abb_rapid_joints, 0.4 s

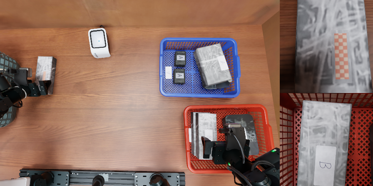R joints -57 84 67 -63 -19 -56, 204 -463 146, 37 2 -93, 3 -100 -1, 97. L joints 15 111 63 -10 8 13, 446 326 43, 57 -3 -82, -4 -100 1, 97. Camera 305 -196 699, 13 4 -99, 1 -100 -4
T_ROB_R: MoveAbsJ [-57.3,84.2,66.7,-63.0,-18.6,-56.5], vmax, fine, tool0;
T_ROB_R: g_MoveTo 96.7;
T_ROB_L: MoveAbsJ [14.6,110.8,63.2,-9.6,7.5,12.7], vmax, fine, tool0;
T_ROB_L: g_MoveTo 96.7;

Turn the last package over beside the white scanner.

T_ROB_R: g_MoveTo 97.4;
T_ROB_L: MoveAbsJ [13.7,113.1,61.4,-6.5,6.5,11.9], vmax, fine, tool0;
T_ROB_L: g_MoveTo 97.2;
